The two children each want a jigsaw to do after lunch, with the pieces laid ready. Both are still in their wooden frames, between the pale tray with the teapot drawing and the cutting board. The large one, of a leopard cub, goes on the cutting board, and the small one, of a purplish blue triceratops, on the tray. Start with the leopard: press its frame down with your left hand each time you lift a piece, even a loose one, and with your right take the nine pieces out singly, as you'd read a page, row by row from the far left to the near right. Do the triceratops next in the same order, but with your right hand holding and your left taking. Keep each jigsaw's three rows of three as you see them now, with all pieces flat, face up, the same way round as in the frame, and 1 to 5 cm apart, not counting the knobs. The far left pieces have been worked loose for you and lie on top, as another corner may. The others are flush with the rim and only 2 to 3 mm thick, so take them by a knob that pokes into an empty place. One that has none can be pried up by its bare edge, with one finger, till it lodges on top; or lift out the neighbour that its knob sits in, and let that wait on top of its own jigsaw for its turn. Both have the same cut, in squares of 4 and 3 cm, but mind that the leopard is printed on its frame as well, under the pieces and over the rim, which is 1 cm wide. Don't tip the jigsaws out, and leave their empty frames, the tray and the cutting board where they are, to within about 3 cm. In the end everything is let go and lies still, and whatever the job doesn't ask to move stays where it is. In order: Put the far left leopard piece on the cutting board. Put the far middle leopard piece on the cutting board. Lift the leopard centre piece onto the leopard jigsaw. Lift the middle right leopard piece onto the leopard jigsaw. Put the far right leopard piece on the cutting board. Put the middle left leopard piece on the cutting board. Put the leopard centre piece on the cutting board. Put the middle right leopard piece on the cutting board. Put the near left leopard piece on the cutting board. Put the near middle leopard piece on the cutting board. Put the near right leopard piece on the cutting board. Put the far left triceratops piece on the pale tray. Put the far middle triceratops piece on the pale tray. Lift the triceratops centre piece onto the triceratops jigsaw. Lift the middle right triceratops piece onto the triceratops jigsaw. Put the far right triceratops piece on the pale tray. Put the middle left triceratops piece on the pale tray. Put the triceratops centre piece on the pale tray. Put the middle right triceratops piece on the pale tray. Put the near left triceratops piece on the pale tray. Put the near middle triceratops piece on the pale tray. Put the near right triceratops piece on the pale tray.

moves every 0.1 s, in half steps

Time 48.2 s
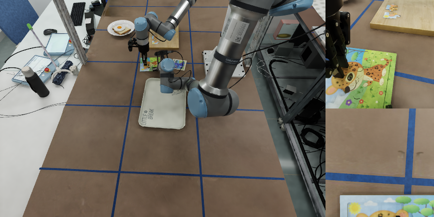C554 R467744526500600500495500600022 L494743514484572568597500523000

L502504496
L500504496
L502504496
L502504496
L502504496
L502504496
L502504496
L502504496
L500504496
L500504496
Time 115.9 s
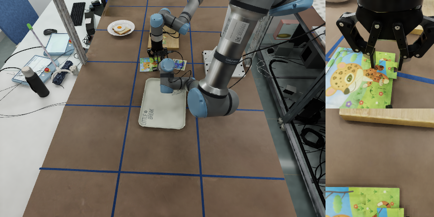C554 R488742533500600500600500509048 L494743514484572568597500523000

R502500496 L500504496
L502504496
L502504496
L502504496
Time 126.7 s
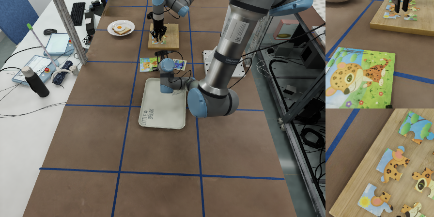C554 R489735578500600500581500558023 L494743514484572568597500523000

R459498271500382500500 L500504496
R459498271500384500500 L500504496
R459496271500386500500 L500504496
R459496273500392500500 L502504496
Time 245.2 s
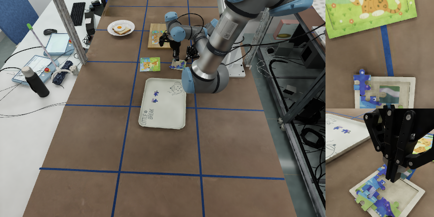C554 R538742533435564459447500585000 L524736526517598497519500598007

L418488324498502500493
L410492309
L408494303
L406496299
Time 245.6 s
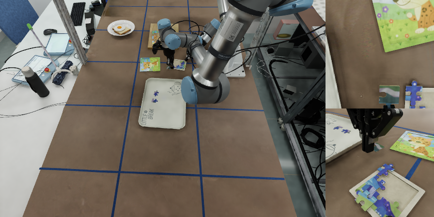C554 R538742533435564459447500585000 L513735504517598496520500598007

L408500301
L410504305
L421520330500502502493
L433534354
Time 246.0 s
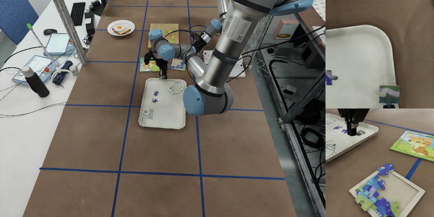C554 R538742533435564459447500585000 L503736481517598496520500598007

L453542397
L470548431
L483538461
L491530478
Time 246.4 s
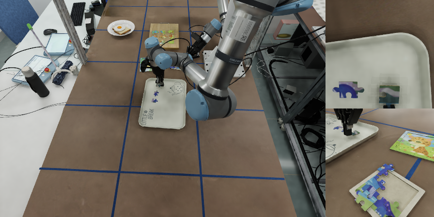C554 R538742533435564459447500585000 L498741472517599496521500598007

L496518488
L498512492
L500506494500500498519
L500504496500500498519
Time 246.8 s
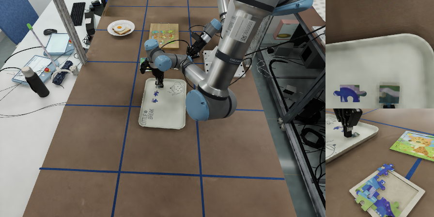C554 R538742533435564459447500585000 L498743471517599496521500598007

L500502496500500498519
L500502498500500500519
L500500498500500500507
hold
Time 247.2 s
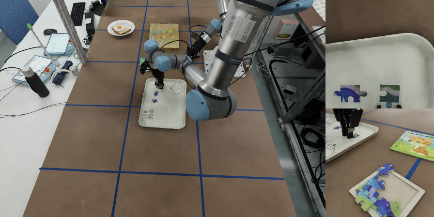C554 R538742533435564459447500585000 L498743471517598496521500598025

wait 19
L500486502500498500500
L502472506500494500500
L513458528500476502500
L526446551498458504500
L545452587496432508500
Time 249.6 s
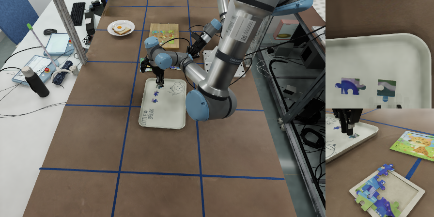C554 R538742533435564459447500585000 L499739473517599497512501599025

L564460620494410510500
L577474646492388512488
L585484663492372514488
L591492673490360514488
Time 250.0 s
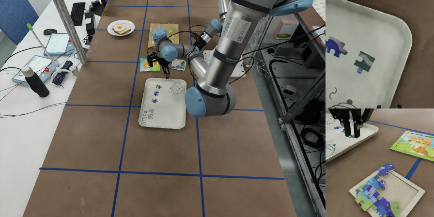C554 R538742533435564459447500585000 L507735489512599500469504595020

L594496679491354516490
L596498679493356516500
L596502677492358514500
L587514659492372514500
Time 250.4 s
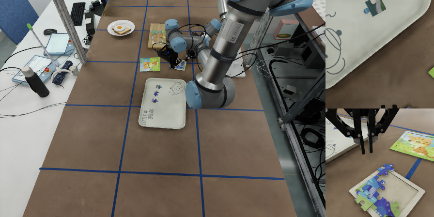C554 R538742533435564459447500585000 L518735510505600501421503562014

L576526642494388512500
L557538602496418508500
L540546569496442506500
L523538541498466504500
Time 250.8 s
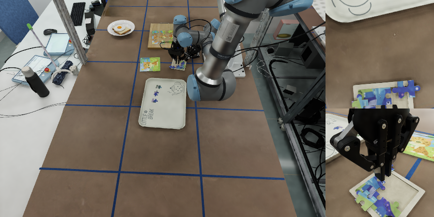C554 R538742533435564459447500585000 L525739523501600500404500527014

L515526524498482502500
L508516512500490500500
L504508506
L504504504
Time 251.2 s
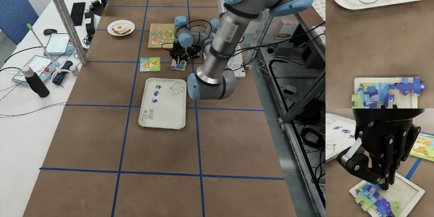C554 R538742533435564459447500585000 L526741525500600500402500522014

L502502502
hold
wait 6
L504506498500502502500
L506512496500504502500
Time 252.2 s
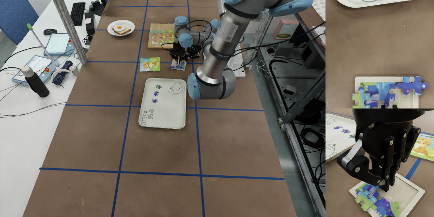C554 R538742533435564459447500585000 L526742526500600500402500521014

L506516496
L504518496
L502516496
L500512496
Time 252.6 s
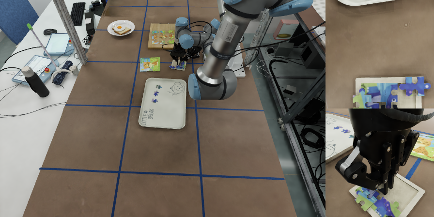C554 R538742533435564459447500585000 L527743525500600500403500523014

L500508498
L500506498
L500504498
hold
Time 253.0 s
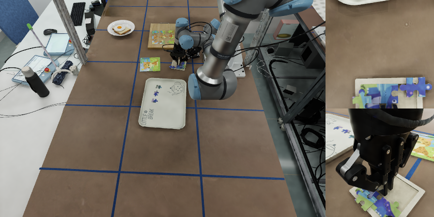C554 R538742533435564459447500585000 L527744525500600500403499523014

hold
hold
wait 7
L500500500500500500486
L500500500500500500486
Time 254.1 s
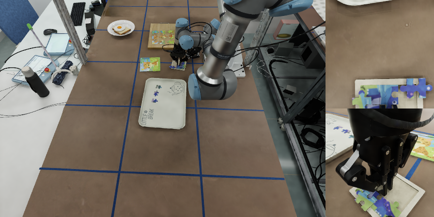C554 R538742533435564459447500585000 L527744525499600500403499523014

L500500500500500500486
hold
L500500500500500500493
L500500500500500500493
L500500500500500500493
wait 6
L500492500
L500486500
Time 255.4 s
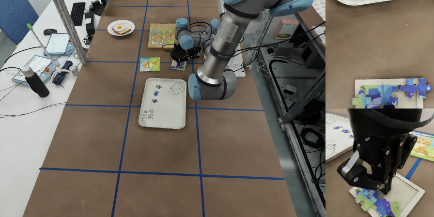C554 R538742533435564459447500585000 L527744525499600500403499523006

L500478500
L500474500
L500478500
L498484500
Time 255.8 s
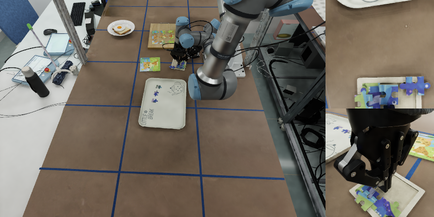C554 R538742533435564459447500585000 L527742525500600500403500523006

L498490500
L498494498
L498496500
L498498500
L498498500
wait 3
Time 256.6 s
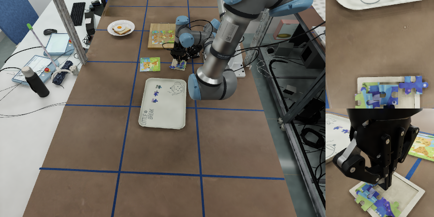C554 R538742533435564459447500585000 L527741525499600500403499523006

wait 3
L496484490
L493468480
L480462439
L467462401
L451472353
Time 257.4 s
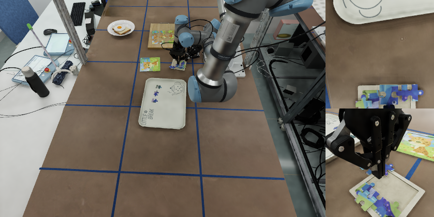C554 R538742533435564459447500585000 L525737519499600500403499523006

L438482316
L429488290500498500493
L425492276
L423494268
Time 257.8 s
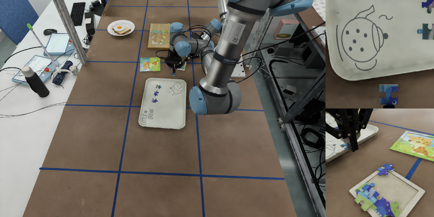C554 R538742533435564459447500585000 L517735495500600500403500522006

L423496266
L423500266
L425502268500498500493
L433518292
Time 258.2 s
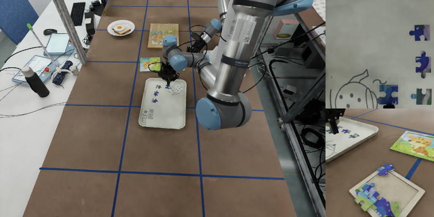C554 R538742533435564459447500585000 L507735467500600500402500522006

L440532318
L458544369
L471552411
L484544446
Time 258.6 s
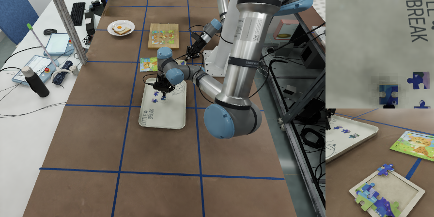C554 R538742533435564459447500585000 L501740450499600500402499521006

L491534472
L496524484
L498516492
L500510496500500500519
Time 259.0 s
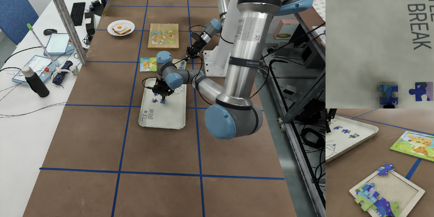C554 R538742533435564459447500585000 L501743447499600500402499521006

L500506498500500500519
L500504498500500500519
L502502498500500500519
L502502498500500500507
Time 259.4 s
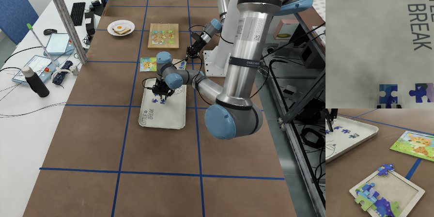C554 R538742533435564459447500585000 L500743447499600500402499521025

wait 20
L500484504500502500500
L500466508500506500500
L507452540500524500500
L514444572500542500500
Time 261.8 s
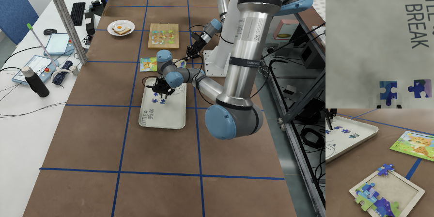C554 R538742533435564459447500585000 L501740448499600500403499525025

L524452619500570500500
L533464657500592500500
L538478687498614500515
L542488705498630500515
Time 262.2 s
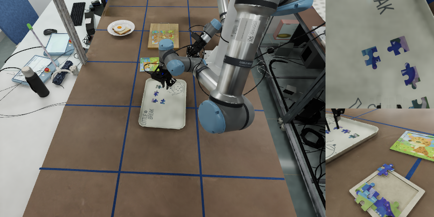C554 R538742533435564459447500585000 L504735466499600500418499557026

L545494715498640500515
L547500717498646500515
L547502719498644498500
L547504719500640498500
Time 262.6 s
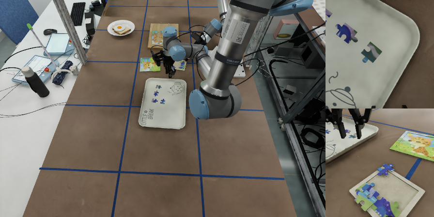C554 R538742533435564459447500585000 L509735492500600500463500593041

L544516699500626498500
L540526681500610500500
L530540633500582500500
L523552591500558500500
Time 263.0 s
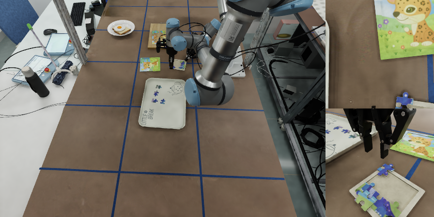C554 R538742533435564459447500585000 L514737513500600500510500600041

L514544556500536500500
L509532530500520500500
L504520516500510500500
L502512508
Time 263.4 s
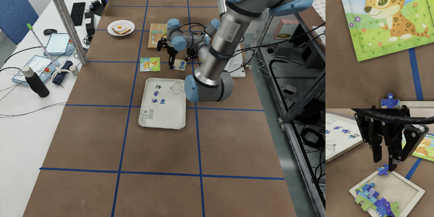C554 R538742533435564459447500585000 L515741518500600500521500598041

L502506504
L502504502
hold
hold
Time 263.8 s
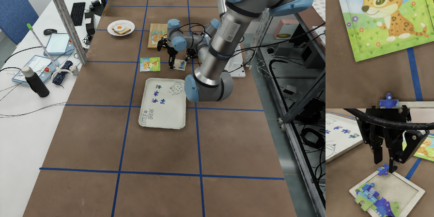C554 R538742533435564459447500585000 L515742519500600500522500598041

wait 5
L500502500
L498506502
L498508502
L498512502
L500510502
L500510502
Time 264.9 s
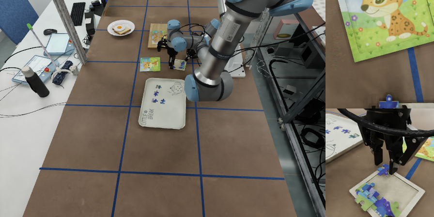C554 R538742533435564459447500585000 L515743519500600500521500598041

L500506502
L500504502
hold
hold
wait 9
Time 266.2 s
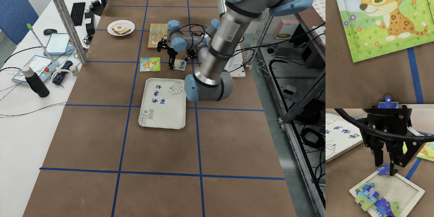C554 R538742533435564459447500585000 L515744519500600500522500598041

L500500498498500500471
L500500498498500500471
L500500498498500500471
hold
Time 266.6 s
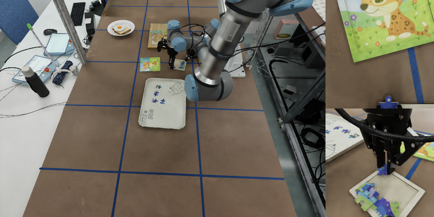C554 R538742533435564459447500585000 L515744519500600500521500598027

L500500500500500500486
L500500500500500500486
L500500500500500500486
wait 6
L500494500
L500486500
L500480500
L500474502
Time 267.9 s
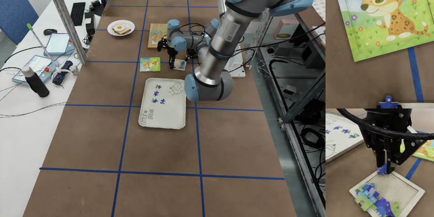C554 R538742533435564459447500585000 L515743519500600499521501598026

L500478500
L498482500
L498488500
L498492500
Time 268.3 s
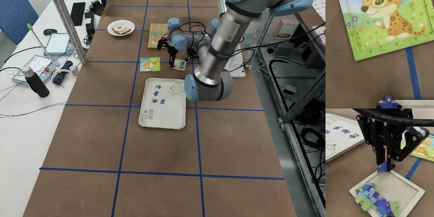C554 R538742533435564459447500585000 L515741519500600499522501598026

L498496500
L498496500
L498496500
hold
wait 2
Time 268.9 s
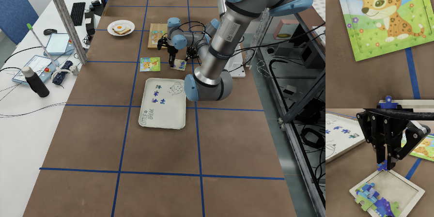C554 R538742533435564459447500585000 L515740519500600499521501598026

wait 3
L498486490
L495470480
L488466438
L481464399
L471474351
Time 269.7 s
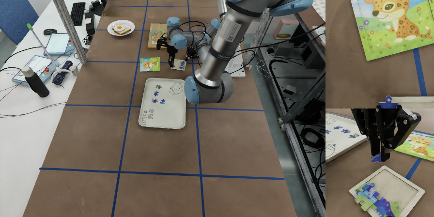C554 R538742533435564459447500585000 L514737513500600499521501598026

L464482313
L459490287
L457494273
L457498267
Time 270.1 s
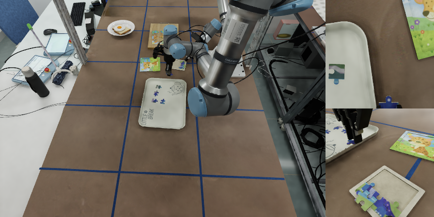C554 R538742533435564459447500585000 L509735489500600499521501598026

L457502267
L462518293
L466534317
L476544369
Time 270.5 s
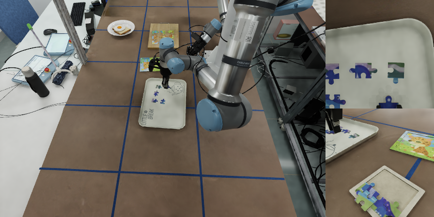C554 R538742533435564459447500585000 L504737463500600499521501598026

L485552412
L490544448
L495534472
L498524486
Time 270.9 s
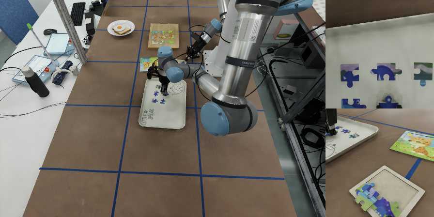C554 R538742533435564459447500585000 L502742456500600500521500598026

L500516492
L500510496500498500514
L500506498500498500511
L502504498500498500511
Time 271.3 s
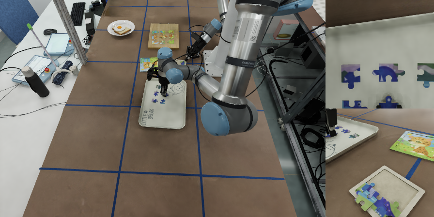C554 R538742533435564459447500585000 L502743455500600500521500598030

L502504498500500500511
hold
hold
hold
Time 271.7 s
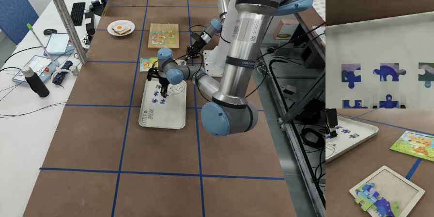C554 R538742533435564459447500585000 L502743455500600500521500598037

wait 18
L500482504500496500500
L502466508500492500500
L517452537500474500500
L534444565500458500500
L555452610500430500500
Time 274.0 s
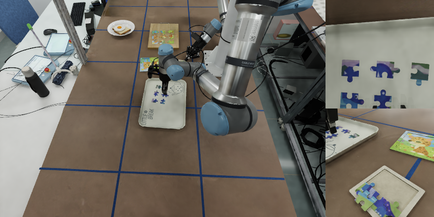C554 R538742533435564459447500585000 L504738458500600500512500599037

L575464646500410500500
L589478673500386500500
L598488689500372500500
L602494697500360500500
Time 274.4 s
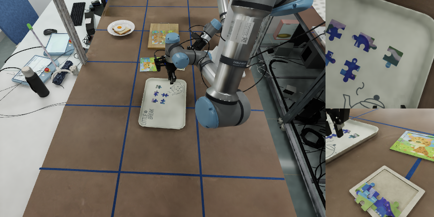C554 R538742533435564459447500585000 L513735478500600500468500595037

L604498701500354500500
L606502701500356500500
L606504701500360500500
L598516685500376500500
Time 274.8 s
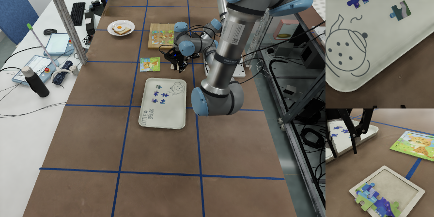C554 R538742533435564459447500585000 L525735502500600500420500561037

L589528667500390500500
L566542624500418500500
L547552587500442500500
L530544551500466500500
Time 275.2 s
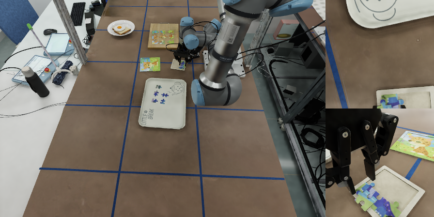C554 R538742533435564459447500585000 L534739518500600500404500526037

L517532527500482500500
L510520514500490500500
L506512506
L504508504
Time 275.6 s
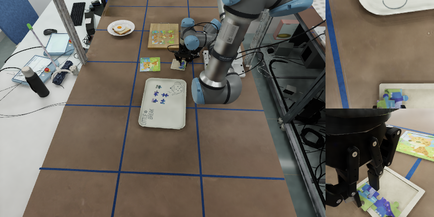C554 R538742533435564459447500585000 L535742521500600500402500521037

L504506502
L502504500
hold
hold
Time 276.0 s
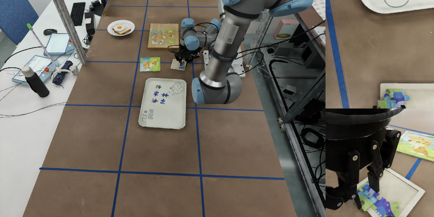C554 R538742533435564459447500585000 L536742521500600500402500520037

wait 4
L502502498500504500500
L506506498500508500500
L506508498500506500500
L504510500
L502510500
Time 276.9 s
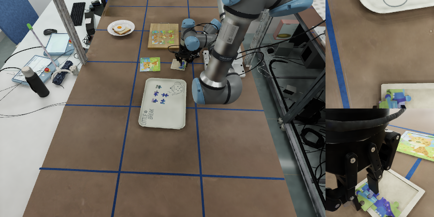C554 R538742533435564459447500585000 L536743521500600500403500523037

L502510500
L502506500
L502504500
hold
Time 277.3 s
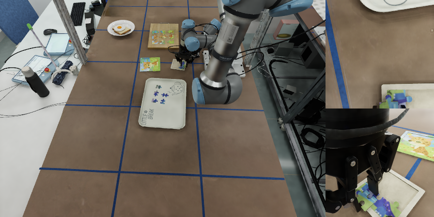C554 R538742533435564459447500585000 L536744521500600500403500523037

hold
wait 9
L498500500500500500474
L498500500500500500474
L498500500500500500474
